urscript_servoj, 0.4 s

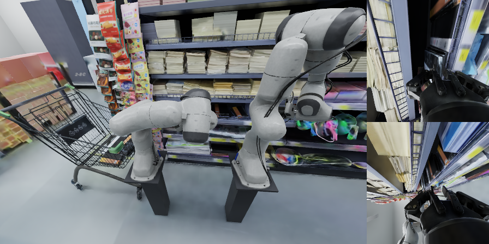R joints -97 0 36 -156 64 100 111, 322 -434 165, 62 70 -35, -23 -26 -94, 35. L joints 62 -70 -128 -153 -40 214 -150, 455 37 89, 93 0 -38, -38 0 -93, 23. Camera -526 -7 689, 80 11 -58, 10 -99 -6
servoj([-1.6962, 0.0022, 0.6237, -2.7257, 1.1100, 1.7447, 1.9443]) # right
rq_move(153) # right
servoj([1.0798, -1.2167, -2.2415, -2.6743, -0.6972, 3.7386, -2.6190]) # left
rq_move(187) # left

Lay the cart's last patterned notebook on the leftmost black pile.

servoj([1.0824, -1.2212, -2.2408, -2.6697, -0.6984, 3.7291, -2.6173]) # left
